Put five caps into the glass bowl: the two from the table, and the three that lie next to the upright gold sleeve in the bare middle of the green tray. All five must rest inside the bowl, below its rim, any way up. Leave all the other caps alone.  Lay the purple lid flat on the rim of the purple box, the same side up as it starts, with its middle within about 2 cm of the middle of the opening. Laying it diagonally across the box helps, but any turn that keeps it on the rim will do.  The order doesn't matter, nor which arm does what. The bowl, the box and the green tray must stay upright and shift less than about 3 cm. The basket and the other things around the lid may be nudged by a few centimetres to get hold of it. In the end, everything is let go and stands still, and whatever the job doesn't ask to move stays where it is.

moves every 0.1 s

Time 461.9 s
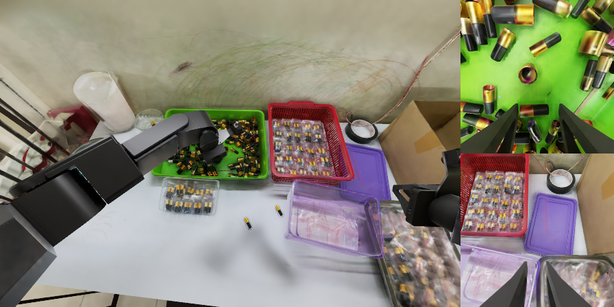C560 R592606289502575566600500497020e596589181 L488648331512599506543500410046e422581280

L499499504
L499497504
L499497504
L499497504
L499497504
L500497504
L500496504
L500497503
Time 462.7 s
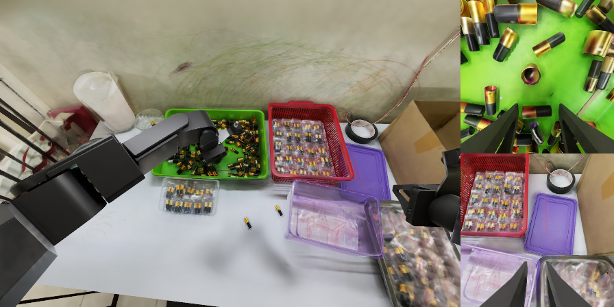C560 R592606289502575566600500497020e596589181 L487648332512599507543501410046e422581281

L500498502
hold
hold
L500499500500500500475
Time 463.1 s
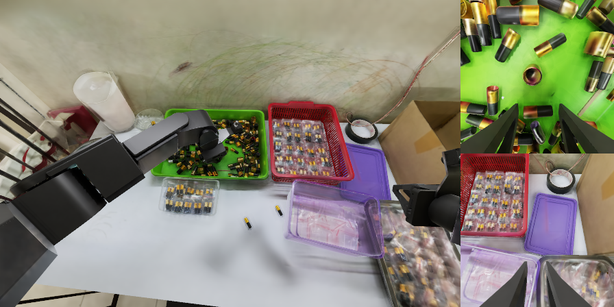C560 R592606289502575566600500497020e596589181 L487648332512599507543501410040e422580281

L500499500500500500475
L500499500500500500487
L500499500500500500491
L500499500500500500491
L500499500500500500491
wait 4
L500489500
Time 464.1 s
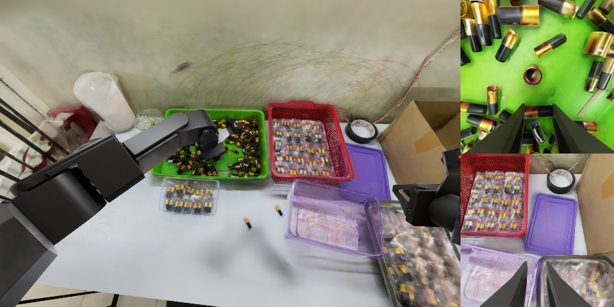C560 R592606289502575566600500497020e596589181 L487648332511599506543501410030e422580281

L501479500
L502464502
L502453503501500497490
L484454512503500498490
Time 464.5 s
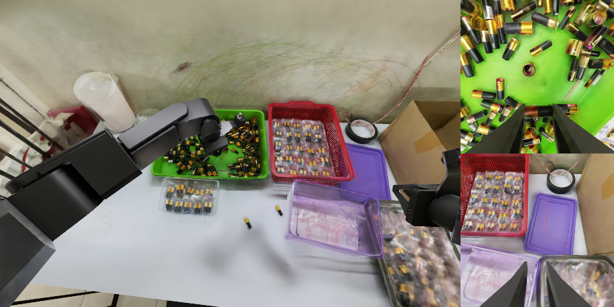C560 R592606289502575566600500497020e596589181 L488636332511599505542500409030e420578282

L470460518504500500490e470469509
L450476524503499502490e465464508
L437488529504500504490
L433500526501498503490
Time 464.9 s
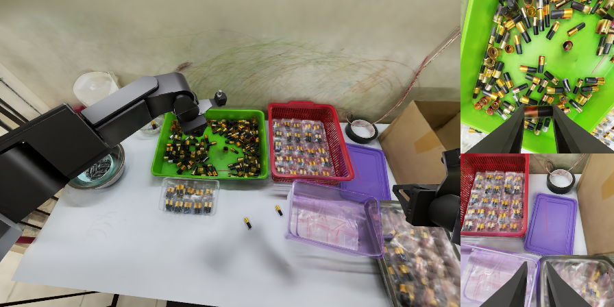C560 R592606289502575566600500497020e596589181 L473626342511599511539506408030e410567285

L429504527500497504490
L427501530501496504490
L428499532502496504490
L427501529502496505490
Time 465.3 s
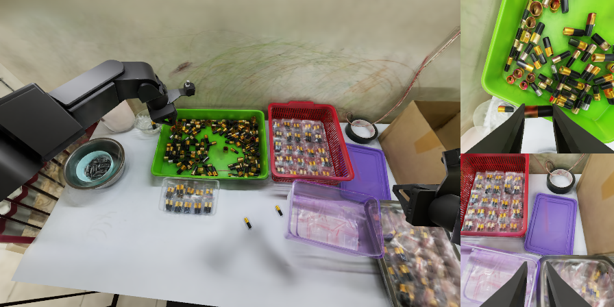C560 R592606289502575566600500497020e596589181 L451627354510599514538509408030e404558287

L429502526501495505490
L439508522500495504490
L449515518500496503490
L467527510499496503490
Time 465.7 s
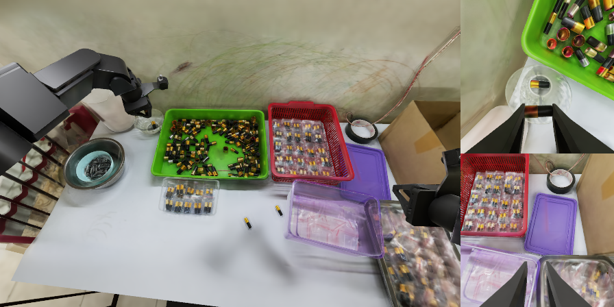C560 R592606289502575566600500497020e596589181 L430630363505598517540514410030e405552290

L487534504498497501490
L502533501
L499528500
L494515500
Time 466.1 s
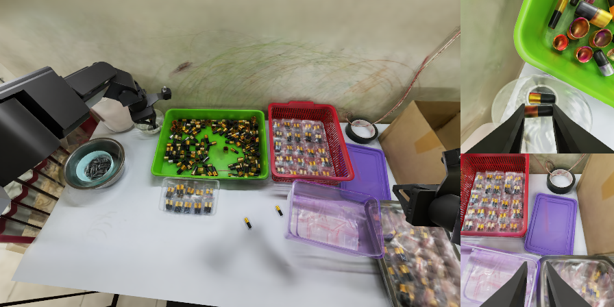C560 R592606289502575566600500497020e596589181 L431642364506599516541512409030e413554295

L492504499
L495498500500499501514
L497498500500500500510
L498499500500500500507
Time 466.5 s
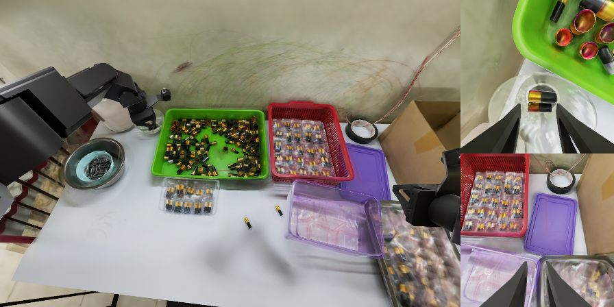C560 R592606289502575566600500497020e596589181 L430643364505599515541512410040e414554295

L497499500
L497499499
L498499499
hold
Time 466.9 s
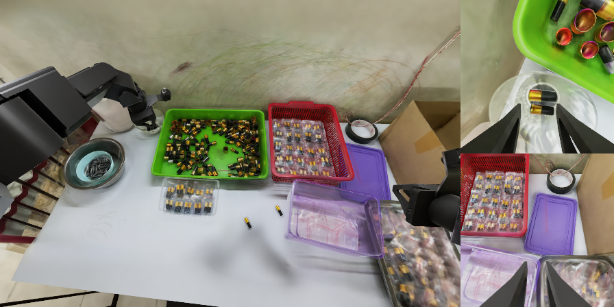C560 R592606289502575566600500497020e596589181 L430643364504599515541512410040e414554295

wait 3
L499490498
L498481497
L505468495
L511462493
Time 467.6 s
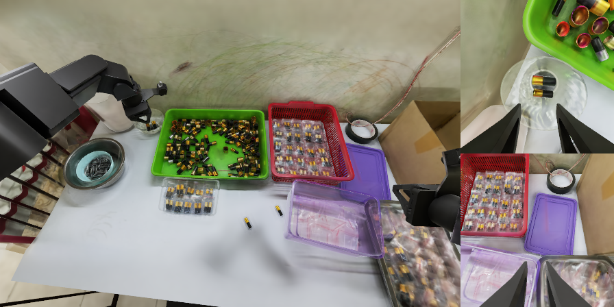C560 R592606289502575566600500497020e596589181 L428633363501599514542512410040e408552293

L533471488501512497490
L551486481498522497490
L563498476497525498500
L571502476497524497500
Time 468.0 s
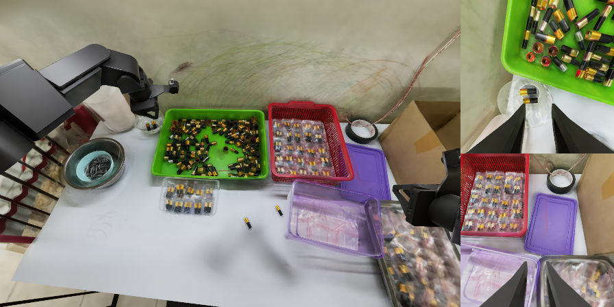C560 R592606289502575566600500497020e596589181 L440626358505599513524511404029e405551291

L578503474496525497500
L576503473496525498500
L573502473496525498500e532514512
L571501474497525498500e535513512
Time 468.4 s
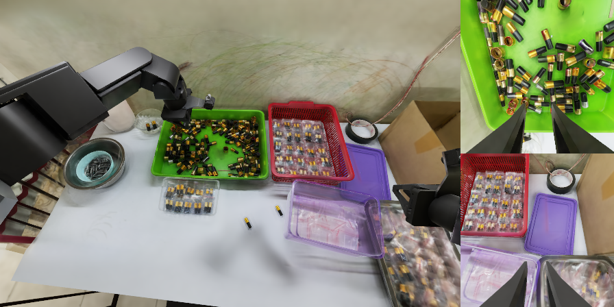C560 R592606289502575566600500497020e596589181 L469627348510599504487505401029e416555296

L572503475497524497500
L571501474497524497500
L563504477497523499500
L558507479497523499500
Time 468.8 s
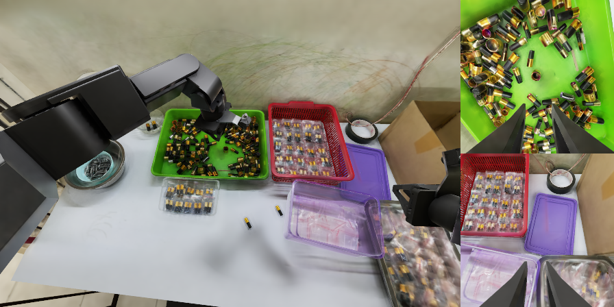C560 R592606289502575566600500497020e596589181 L494629338513599495455501411029e431558301

L540517488499513500500
L523528495
L507532495e518503501
L501532492497499501500e514503501
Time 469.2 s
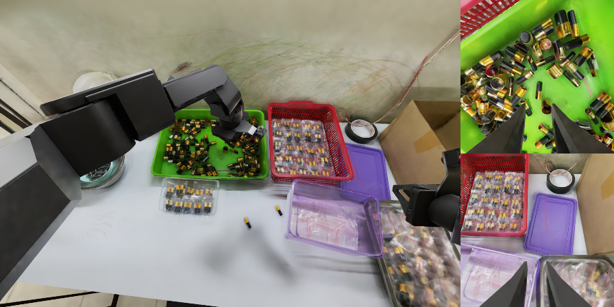C560 R592606289502575566600500497020e596589181 L503637337514599495449503414029e441559303

L500520493
L503508496
L505503496
L504503496
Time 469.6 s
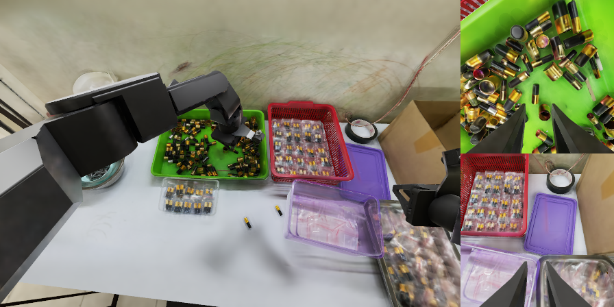C560 R592606289502575566600500497020e596589181 L502640336513599494449502414029e443559303

L504503496
L504503496
L504502496
L502502497
L500501498
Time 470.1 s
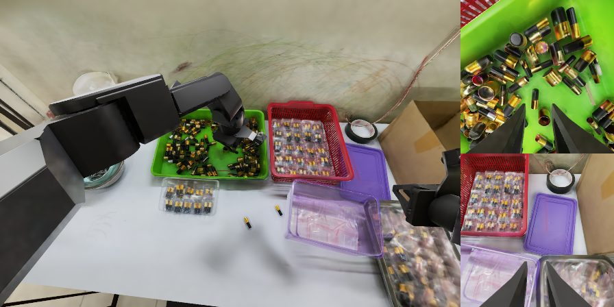C560 R592606289502575566600500497020e596589181 L504641336513599493449501414029e444560303

hold
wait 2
L500504500
L500508500
L499507499
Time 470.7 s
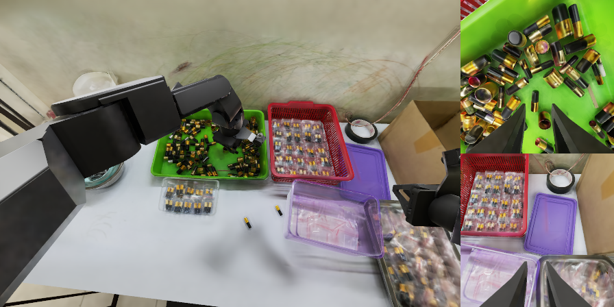C560 R592606289502575566600500497020e596589181 L503643335513599493449501414029e444560303

L500505499
L500505500
L500507501
L500505500
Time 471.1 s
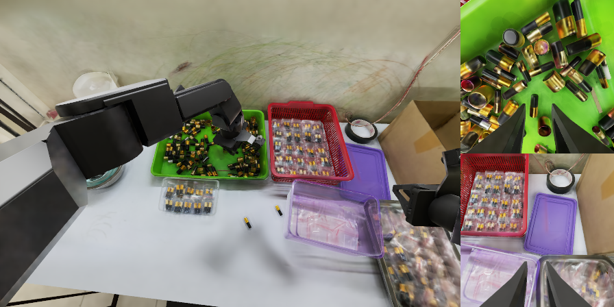C560 R592606289502575566600500497020e596589181 L503645335514599493449501414029e445560303

L500505500
L500506500
L499505500
hold
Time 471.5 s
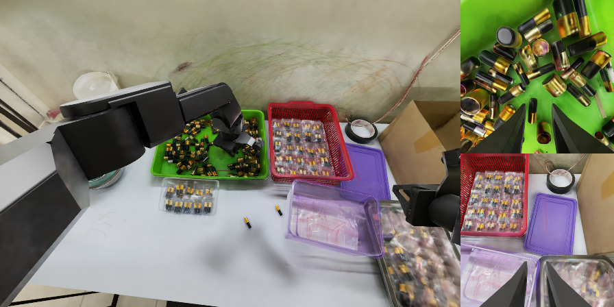C560 R592606289502575566600500497020e596589181 L503647335513599493449501414029e447561303

hold
L500498501
L501498501
L501498501
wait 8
L500499500500500500471
L500500500500500500471
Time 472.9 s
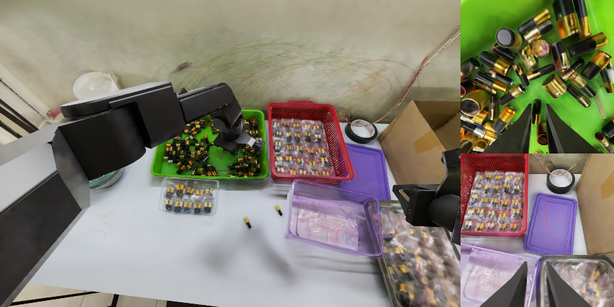C560 R592606289502575566600500497020e596589181 L504647335513599493449501414012e447561303

L500499500500500500485
L500499500500500501493
L501499500500500500493
L501499500500500500493
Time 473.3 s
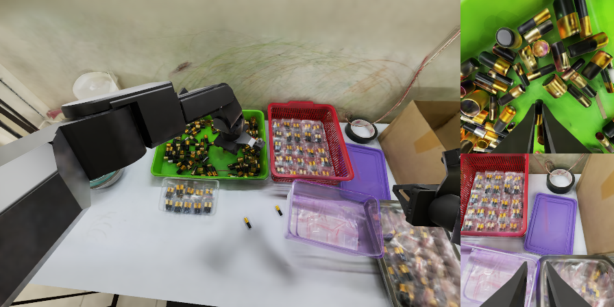C560 R592606289502575566600500497020e596589181 L504648335513599493449501414008e447561303

hold
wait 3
L501490499
L501480499
L504466498
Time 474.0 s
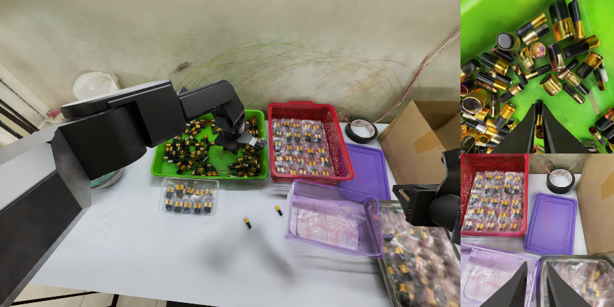C560 R592606289502575566600500497020e596589181 L504644334510599492449498414008e446561303

L501457499
L484457509502495498493
L470460516504489498493
L448475522505483500493
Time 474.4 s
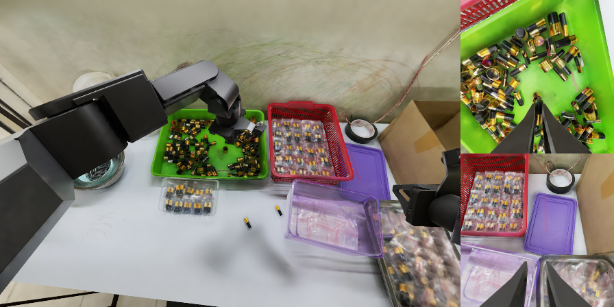C560 R592606289502575566600500497020e596589181 L498630336512599495458500409008e435559301

L437488524504480500493e449490488
L434495522503479500493
L434496522504479501493
L437495521503479500493
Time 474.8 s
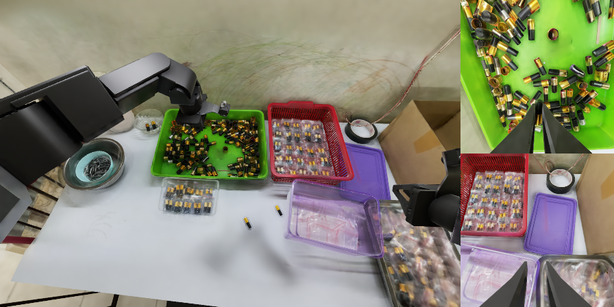C560 R592606289502575566600500497020e596589181 L474628347511599504487506401008e418556297

L436496520503479501493
L434499519502478501493
L431501518501477501493
L429502519501477501493
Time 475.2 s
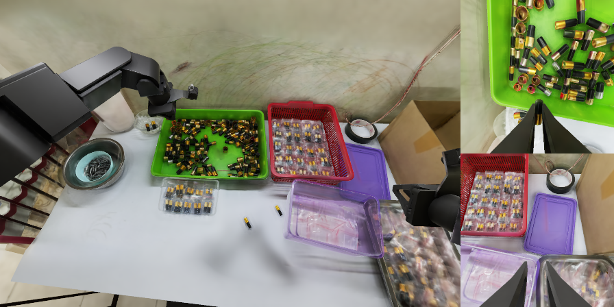C560 R592606289502575566600500497020e596589181 L454626355508599511512510401008e409554292

L431501519502477501493
L440506517502480502493e489499492
L450511514502483501493
L470523509500489500493
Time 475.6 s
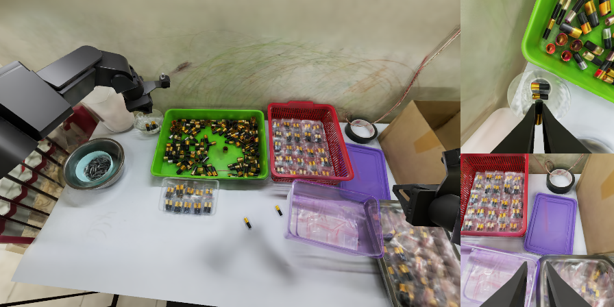C560 R592606289502575566600500497020e596589181 L432629363505598517539514409008e406553290

L482534502498496501493
L497533501
L501528501
L497514500
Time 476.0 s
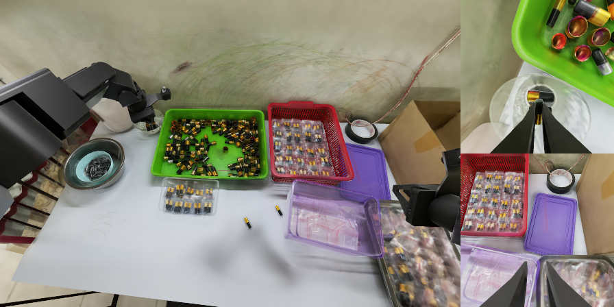C560 R592606289502575566600500497020e596589181 L431642363506599515541511409008e412555294

L494502500
L496496503501500501517
L496495503501500501517
L496495502501500501514
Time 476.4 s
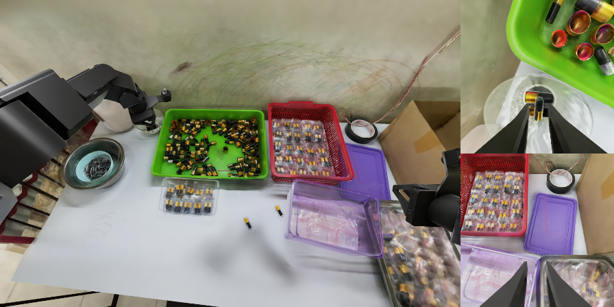C560 R592606289502575566600500497020e596589181 L430643363505599514541511409022e413555295

L496496502
L498496502
L497496502
L497497501
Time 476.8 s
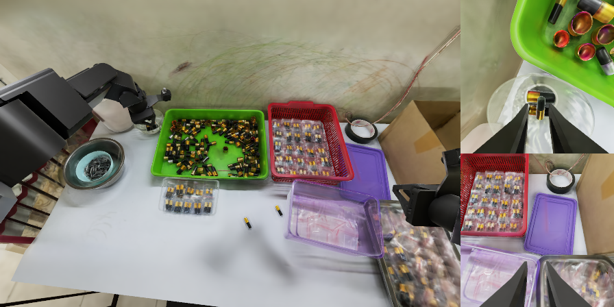C560 R592606289502575566600500497020e596589181 L430642364505599515541511410023e413555295

L497498500
L498499500
hold
hold
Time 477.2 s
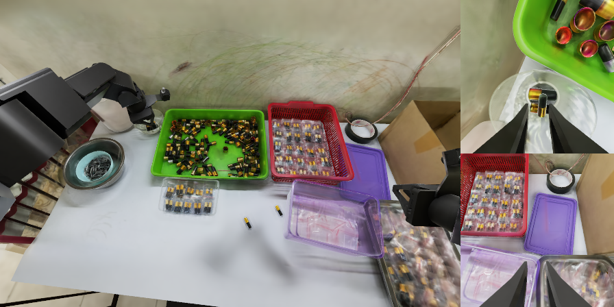C560 R592606289502575566600500497020e596589181 L429642364504599515541512410023e412555294

hold
L500489499
L500478498
L508466490501500497533
L516462482501500497533
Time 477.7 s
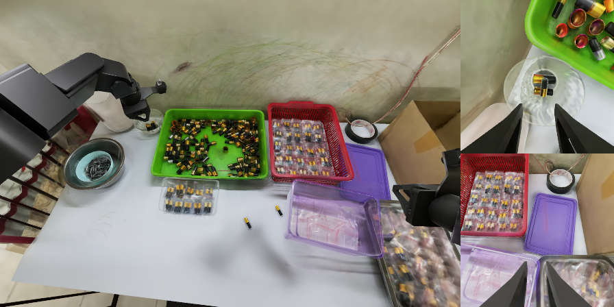C560 R592606289502575566600500497020e596589181 L428631362501599515543513410044e406554290

L536476465502502494520
L552494449501503491500
L561503439500505490500
L560501441501504491500
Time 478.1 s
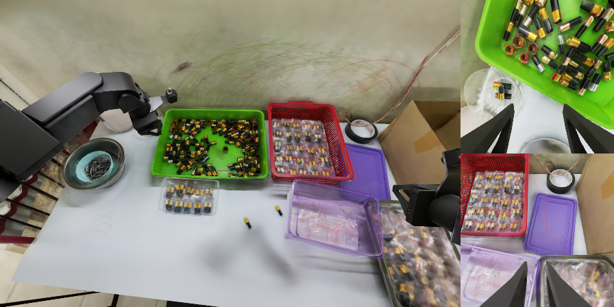C560 R592606289502575566600500497020e596589181 L442629347508598516544511411055e397561277

L557496445501503491500
L556496443501503491500
L555498442500503492500e502527471
L554499440500503492500
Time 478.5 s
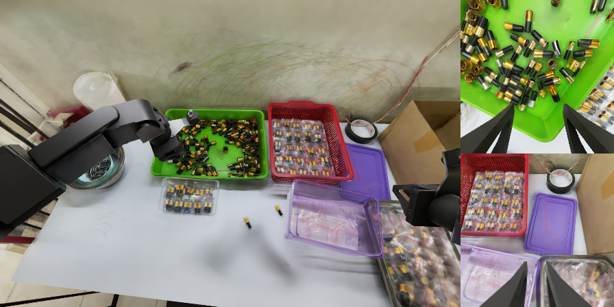C560 R592606289502575566600500497020e596589181 L463628324517597518545508411055e396572265

L556498444501502491500
L562497442500503490500
L564497441500503490500
L561497440499503490500
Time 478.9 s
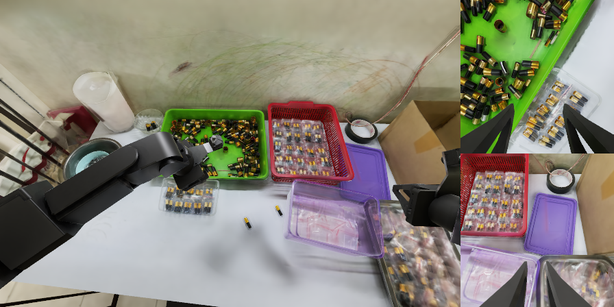C560 R592606289502575566600500497020e596589181 L481628305525595521547507412055e401583256

L560498438499503490500e525528481
L559498439499502491500e528528481
L556501443498503491500
L555505447498502490500
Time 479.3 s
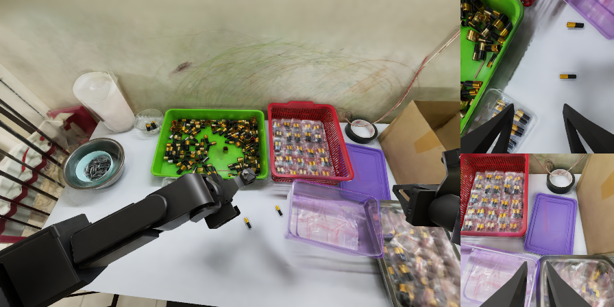C560 R592606289502575566600500497020e596589181 L501629286534591522546504412055e410593249

L541520466498501494500
L531532479497501497500
L516538495
L510537497496500502500
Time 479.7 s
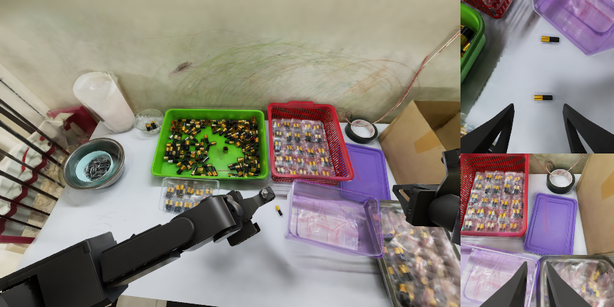C560 R592606289502575566600500497020e596589181 L511638280539590522546502411055e417598245

L506524495497500502500
L504511495
L505503495
L505503494
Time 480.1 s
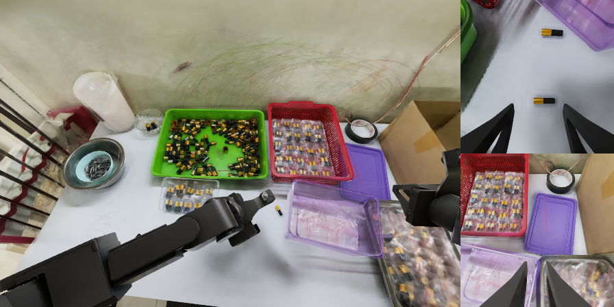C560 R592606289502575566600500497020e596589181 L511641281537590521545502411055e419599245

L505503494
L505503494
L504503495
L502502498
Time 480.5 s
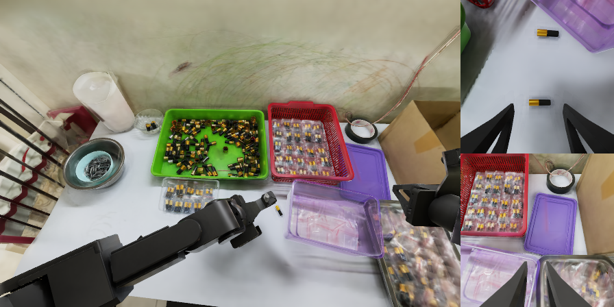C560 R592606289502575566600500497020e596589181 L512642279538590520545501411055e419599245

hold
hold
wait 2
L501503499
L502506500
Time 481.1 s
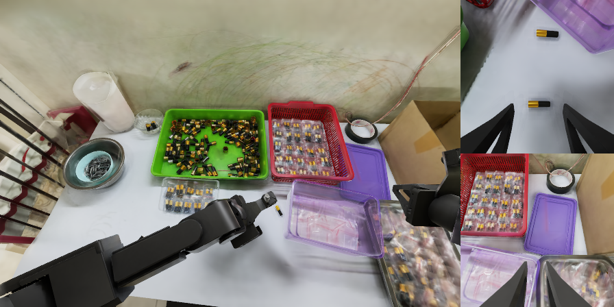C560 R592606289502575566600500497020e596589181 L513643279538590520546501411055e420599245

L501506500
L500505500
L500506500
L500507500
